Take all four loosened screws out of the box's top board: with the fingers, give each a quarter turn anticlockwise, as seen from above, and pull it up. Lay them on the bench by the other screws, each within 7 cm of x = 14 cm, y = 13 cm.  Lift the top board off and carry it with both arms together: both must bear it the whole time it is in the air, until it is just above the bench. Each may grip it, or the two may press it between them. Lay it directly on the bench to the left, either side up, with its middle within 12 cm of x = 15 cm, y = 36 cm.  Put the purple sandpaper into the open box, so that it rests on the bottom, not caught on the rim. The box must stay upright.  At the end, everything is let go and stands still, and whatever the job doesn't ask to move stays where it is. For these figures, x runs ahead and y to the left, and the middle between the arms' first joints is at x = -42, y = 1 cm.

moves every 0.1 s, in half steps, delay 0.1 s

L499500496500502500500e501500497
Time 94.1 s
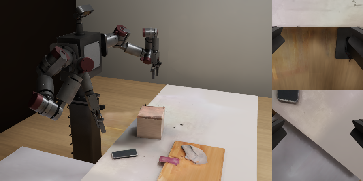C520 R454680589527596490534480408082e404636558 L532679808500600498465498406082e521633854

L496502476494508502500e504500492
L491504457491516505500e505500485
L487504441490524508500e511500477
L481506424488532508500e513498470
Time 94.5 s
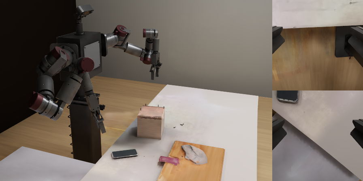C520 R454680589527596490534480408082e404636558 L531680803498600495458495409082e522633853

L476506409484536508500e513498466
L473504399480540509500e514498461
L469502390478544510500e516494456
L465498383477546508500e518492449
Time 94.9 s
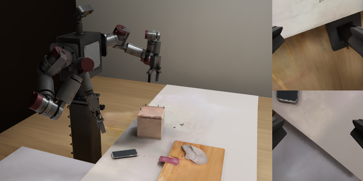C520 R454680589528596490534480408082e404636558 L526682785488598486435482426082e524632846

L462496376475548507500e518490445
L461492372473550508500e516488443
L458490371472548504500e515486440
L458490371471546502500e513484440
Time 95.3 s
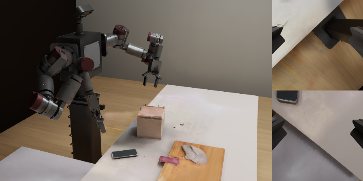C520 R454680589528596490534480408082e404636558 L518682760476594476415467459082e528630835

L461488372470546500500e510480439
L464484375469544496500e508480440
L467484378468540494500e507478442
L471486383469538492500e503476444
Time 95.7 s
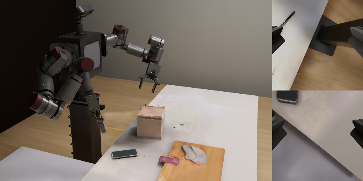C520 R454680589528596490534480408082e404636558 L511681734467588466407464498082e530626823

L477486389471536489500e501476444
L481484394470532487500e500476447
L486484401471528485500e498476452
L491486410475526483500e496476453
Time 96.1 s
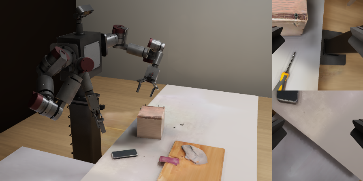C520 R454680589528596490534480408082e404636558 L507680712464583457408475530082e530622812

L494486417478522485500e495476455
L495486427480518486500e495480462
L497488439483516487500e495482468
L500488451487512488500e495484474
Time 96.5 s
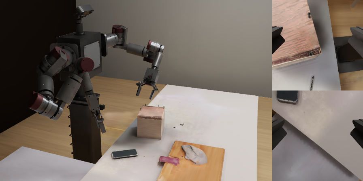C520 R454680589528596490534480408082e404636558 L507678697466580450412492547082e530618804

L499488462490508491500e495488480
L498490475492506496500e498494488
L496492489e498496494
L495494493
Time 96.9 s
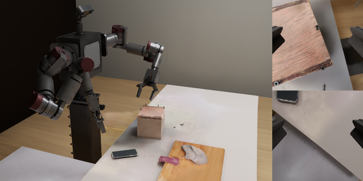C520 R454680589528596490534480408082e404636558 L507678691467579447414499551082e529616801

L496494495
L498494494
L498494494
L497496497
L497496497
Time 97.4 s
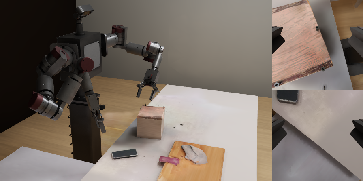C520 R454680589528596490534480408082e404636558 L507677691467578447414499552082e529616800

L499498498
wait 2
L492522484e492512484
L474566456500502500500e474536456
L465578455e468544452
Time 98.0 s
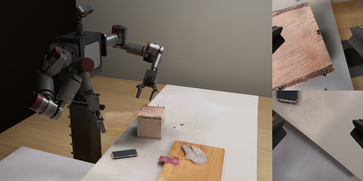C520 R454680589528596490534480408082e404636558 L506680687467578446414499552082e528617799

L474542480e480526475
L490510497
hold
hold
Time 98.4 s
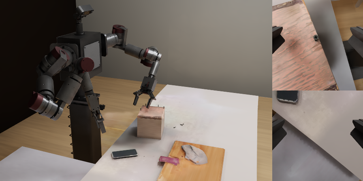C520 R454680589528596490534480408082e404636558 L502688683466578447415499553082e524622794

hold
L502502499
hold
L501502502500500500460
L500500500500500500460
L502500499500500500460
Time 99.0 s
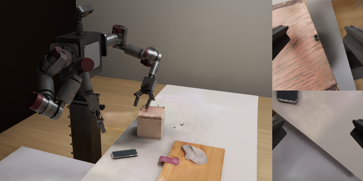C520 R454680589528596490534480408082e404636558 L502688683466578447415499553062e524622794

L500500500500500500460
L500500500500500500462
L502500499500500500477
L500500500
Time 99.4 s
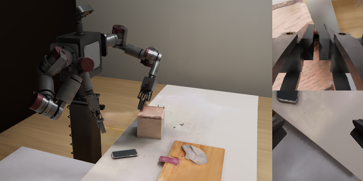C520 R454680589528596490534480408082e404636558 L502688683466578447415499553005e524622794

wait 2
L500500500500496500496
L500500500500492500496
L500500500499488498496
L503500501499482498496
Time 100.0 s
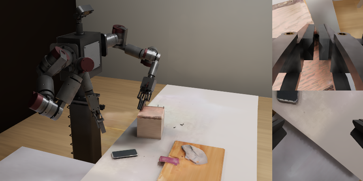C520 R454680589528596490534480408082e404636558 L502688683469578446413499549005e525622795

L504500501500480500496
L503502501500480500496
L502502499499478498496
L502500499499478498496
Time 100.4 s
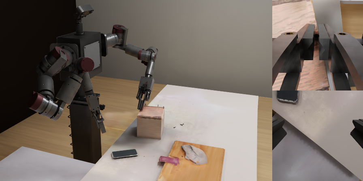C520 R454680589528596490534480408082e404636558 L502688683476578443407499537005e526623798

L503500501499478498496
L501500502500478500496
L500500500499478498496
L498500501499476498496
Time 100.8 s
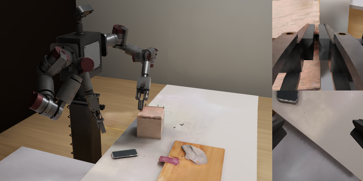C520 R454680589528596490534480408082e404636558 L503688683488578439402499518005e526625800

L497500499499476498496
L499500498500476500496
L497500499499478498496
L497498499497476499496
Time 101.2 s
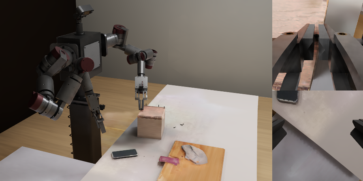C520 R454680589528596490534480408082e404636558 L504688683501579438400500498005e524628798

L496498499498474501496
L496500499500472500496
L496498499499470498496
L493498498498470501496
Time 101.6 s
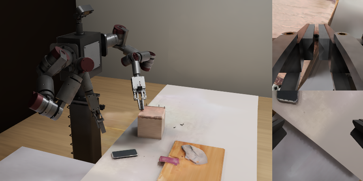C520 R454680589528596490534480408082e404636558 L505688683515578440403500476005e520631793

L493498498498468501496
L495498498500466500496
L495498498500466500496
L493496498497466499496
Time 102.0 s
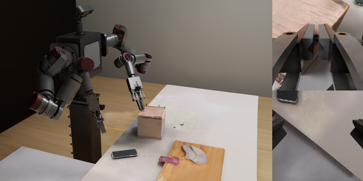C520 R454680589528596490534480408082e404636558 L505688684530578446412500452005e513633784

L492496496497466499496
L492496496500466500496
L492494496500466500496e458476447
L490492495498466501496e458470449
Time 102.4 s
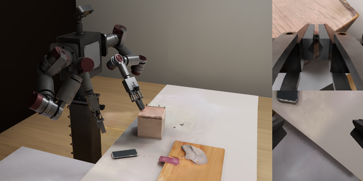C520 R454680589528596490534480408082e404636558 L506688684544578456429501430005e503633773

L495490498497466499496
L493492498498466501496
L492488496498482501496
L501474491
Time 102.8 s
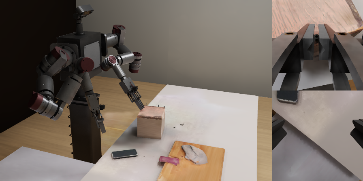C520 R454680589528596490534480408082e404636558 L506687685554578468449500414005e496624764

L499478496e506466494
L497474497e506464494
L507472495503516501496
L509476497506532504496
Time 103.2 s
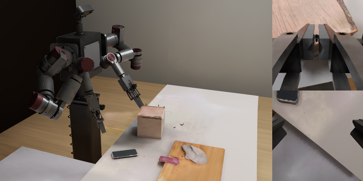C520 R454680589528596490534480408082e404636558 L504683684554578468448501414005e496618762

L519480500505532507496
L524482502505532507496
L524482502506534506496e561466546
L522482503506534506496e555464546
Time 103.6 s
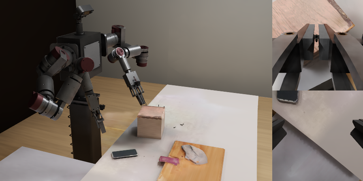C520 R454680589528596490534480408082e404636558 L507679684539583460425504434005e509614770

L524480502505532507496
L524482502505532509496
L522484503507532508496
L520482503506532506496
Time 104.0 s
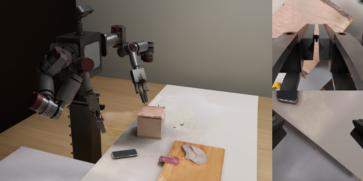C520 R454680589528596490534480408082e404636558 L511676685523587457409503458005e518608779

L511488500502516506496
L506496500
L500500500
hold
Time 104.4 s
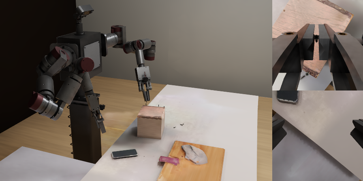C520 R454680589528596490534480408082e404636558 L513674685516589456405502468005e521607782

hold
L504500494497498499496e500502500
L520500484494494500496e501510504
L540504475487488500496e504522511
L561512468481482500496e506534517
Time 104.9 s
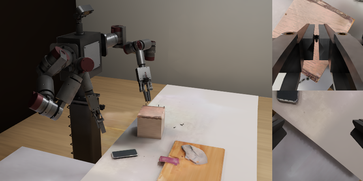C520 R454680589528596490534480408082e404636558 L516674682518587454406501465005e521608783

L581516465478478499496e506542521
L595520468476476498496e505550526
L605524473475476496496e505556532
L614532485475478494496e502560535
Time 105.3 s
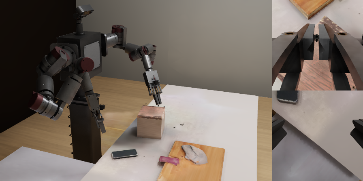C520 R454680589528596490534480408082e404636558 L534676674527577443413494451005e522617788

L616540497476478492496e500564542
L608548510479482488496e497564544
L597556523483488487496e492564550
L582564532485492488500e488564551
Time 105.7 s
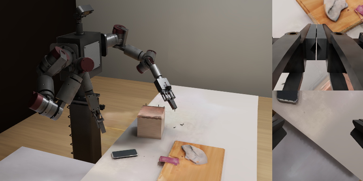C520 R454680589528596490534480408082e404636558 L558684673541564435420490440000e522629796

L562574544490496489500e487560552
L543582548495502487500e485554552
L524588551500506489500e481548549
L506590551503508490500e480544545
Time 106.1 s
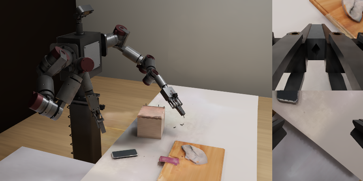C520 R454680589528596490534480408082e404636558 L570698682548555431420493440000e519641806

L493588551504508494500e481538543
L485582548507510495500e484530538
L481572543506510498500e486522533
L482554534506508500500e490516525
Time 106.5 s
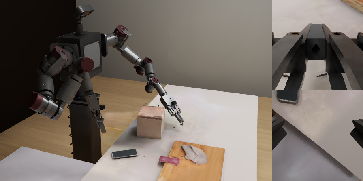C520 R454680589528596490534480408082e404636558 L569715691546554430417498445000e516648814

L488532521506506500500e494510513
L494514506e498504505
L496504501
hold
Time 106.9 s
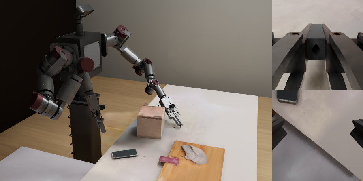C520 R454680589528596490534480408082e404636558 L568721695543557430415501448000e515650817

hold
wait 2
L500500500498500501525
L500500500498500501525
L498494501500500500519
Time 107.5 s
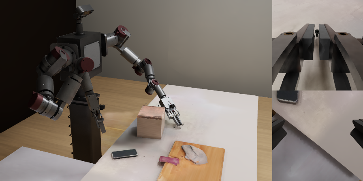C520 R454680589528596490534480408082e404636558 L567721695543557430415500448014e514650817

L499484498
L502478499
L504474501
L504472501
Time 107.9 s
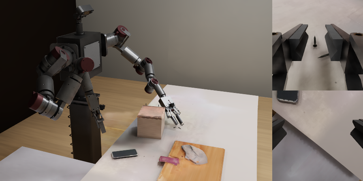C520 R454680589528596490534480408082e404636558 L567718695543557430415499448024e516649818

L504472501
L504482501
L504492501
hold
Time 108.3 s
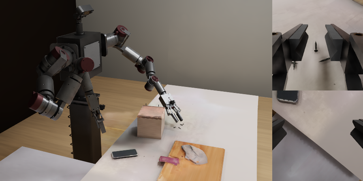C520 R454680589528596490534480408082e404636558 L567714695543557430415499448024e518646819

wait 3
L502498499e499500498
L508492499502498499500e501498497
L516486503e505494496
L520480503501496497500e508490499
